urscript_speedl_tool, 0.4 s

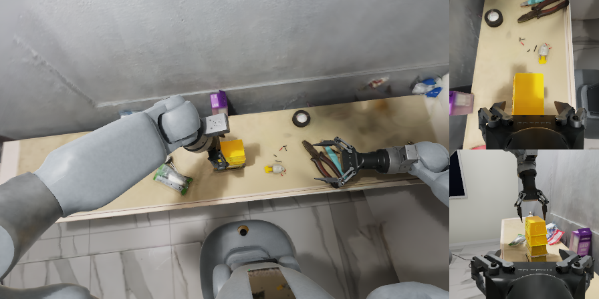R 244 716 151, -99 17 3, 4 5 100, 101. L -15 729 190, 34 94 5, 15 0 -99, 88. Camera 906, -3 97 26, 100 3 0

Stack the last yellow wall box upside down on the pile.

speedl(in_tool([0.000, 0.000, 0.000, 0.00, 0.00, 0.00]), a=5) # right
rq_move(0) # right
speedl(in_tool([-0.082, 0.018, -0.160, 0.00, 0.00, 0.01]), a=5) # left
rq_move(0) # left
